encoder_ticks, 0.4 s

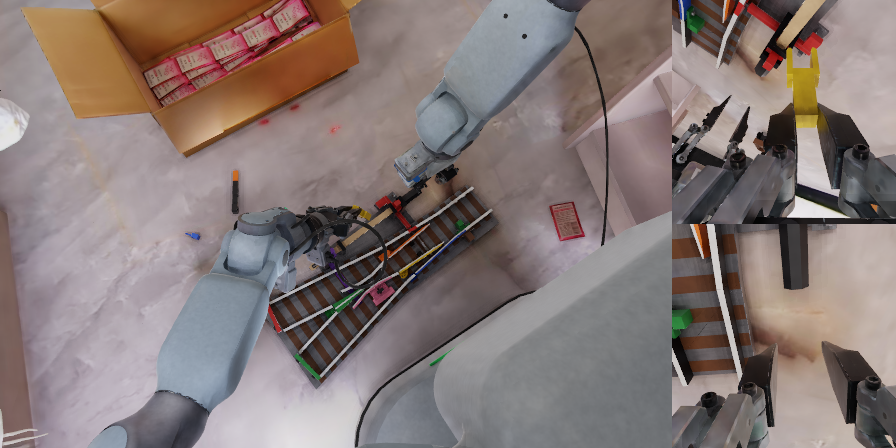R joints 29 80 -128 94 78 -31 -2, 340 -174 104, -1 -15 -99, 100 4 -1, 31. L joints 29 -42 46 -90 123 -26 -21, 356 19 147, 6 -71 -70, 78 47 -41, 14. Camera 151 199 1089, 21 -14 -97, -55 -84 0
2373,2964,589,3119,2937,1700,2026,31,2381,1568,2574,1024,3443,1757,1810,14

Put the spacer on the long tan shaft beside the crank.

2373,2964,589,3119,2937,1700,2026,31,2331,1596,2645,983,3615,1771,1779,0
